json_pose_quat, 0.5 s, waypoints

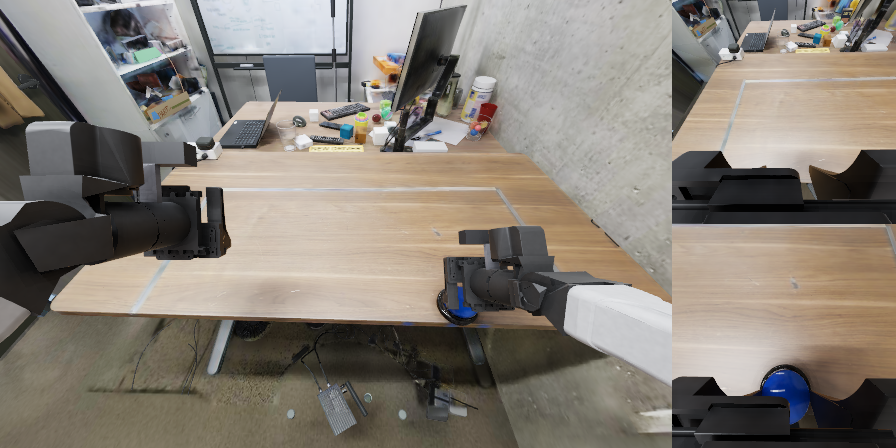R 333 -241 38, 56 1 -83, 1 -100 0, 70. L 343 257 219, 75 2 -66, 2 -100 -1, 65. Camera 98 28 532, 69 2 -73, 2 -100 -1
{"right": {"position": [0.333, -0.241, 0.038], "rotation": [0.002, -0.956, -0.005, -0.293], "gripper": 0.070}, "left": {"position": [0.343, 0.257, 0.219], "rotation": [0.010, -0.912, -0.007, -0.411], "gripper": 0.065}}

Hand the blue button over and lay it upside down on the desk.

{"right": {"position": [0.332, -0.239, 0.067], "rotation": [0.037, -0.955, 0.009, -0.293], "gripper": 0.058}, "left": {"position": [0.344, 0.245, 0.215], "rotation": [0.000, -0.904, 0.004, -0.428], "gripper": 0.064}}
